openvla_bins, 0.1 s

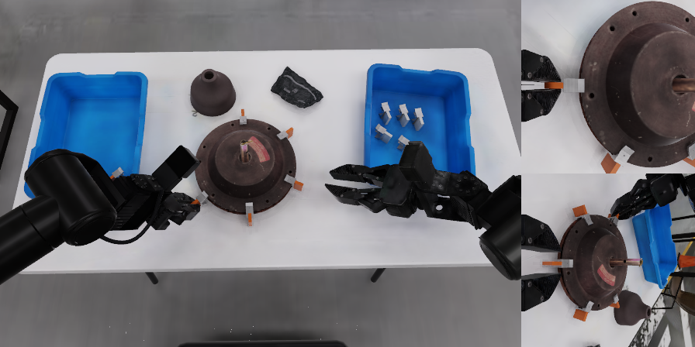R 149 17 781, -76 -10 64, 40 -85 34, 25. L -152 73 862, 31 10 95, 65 70 -29, 7. Camera 864, 0 -38 -93

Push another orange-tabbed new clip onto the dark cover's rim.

128 128 128 128 128 128 62 129 127 128 128 128 128 0
